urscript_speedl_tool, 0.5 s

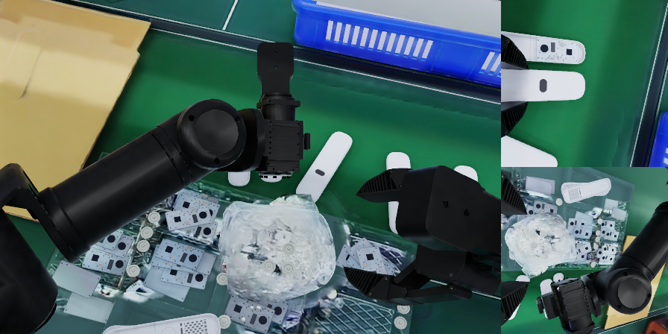R 110 503 229, -56 74 37, 22 -30 93, 72. L 34 733 489, 1 87 50, 100 0 -2, 36. Camera 762, 0 85 52, 100 0 0

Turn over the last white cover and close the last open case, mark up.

speedl(in_tool([-0.002, -0.001, 0.000, 0.00, -0.01, 0.00]), a=5) # right
rq_move(56) # right
speedl(in_tool([0.009, -0.082, 0.024, 0.00, 0.06, 0.00]), a=5) # left
rq_move(187) # left
